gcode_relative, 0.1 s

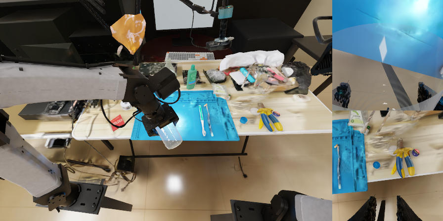R 283 -359 313, 48 -1 -87, -2 -100 0, 23. L 234 17 85, 8 -26 -96, 49 -83 27, 68. Camera -23 -31 511, 62 10 -78, 10 -99 -5

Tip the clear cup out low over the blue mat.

T1 G91 G1 X0.0 Y0.0 Z0.0 A0.0 B0.0 C0.0 S23.6
T2 G91 G1 X1.5 Y1.6 Z-3.2 A-1.4 B2.6 C0.1 S63.8
